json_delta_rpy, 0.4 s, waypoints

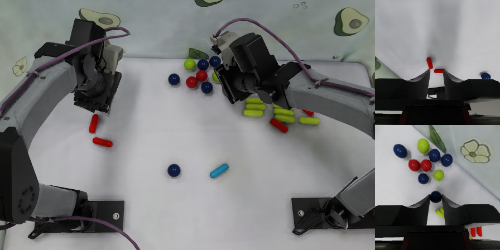R 320 -64 50, 49 36 -79, 58 -81 0, 33. L 255 263 72, 17 -4 -98, -28 -96 -1, 36. Camera -52 54 819, 33 -1 -94, -1 -100 0

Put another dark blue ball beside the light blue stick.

{"right": {"position": {"x": -99.6, "y": 31.4, "z": 40.0}, "rotation": {"roll": 1.9, "pitch": -1.9, "yaw": -0.3}, "grip": 0.00}, "left": {"position": {"x": 48.4, "y": -110.7, "z": 30.0}, "rotation": {"roll": -2.8, "pitch": -13.2, "yaw": -20.7}, "grip": 0.55}}
